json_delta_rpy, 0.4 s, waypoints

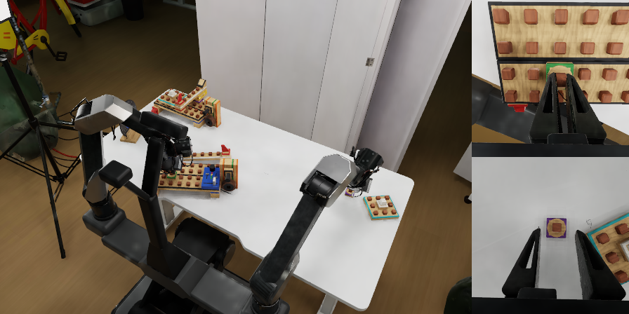R 498 -408 77, 63 10 -77, 15 -99 0, 36. L 203 168 85, 31 15 -94, 47 -88 1, 12. Camera -457 -517 1042, 61 38 -69, 53 -85 0

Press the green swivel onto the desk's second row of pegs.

{"right": {"position": {"x": 0.2, "y": -0.1, "z": 0.1}, "rotation": {"roll": 0.1, "pitch": 0.4, "yaw": -0.1}, "grip": 0.40}, "left": {"position": {"x": -5.0, "y": 2.7, "z": -10.7}, "rotation": {"roll": 1.2, "pitch": 2.0, "yaw": 0.0}, "grip": 0.00}}
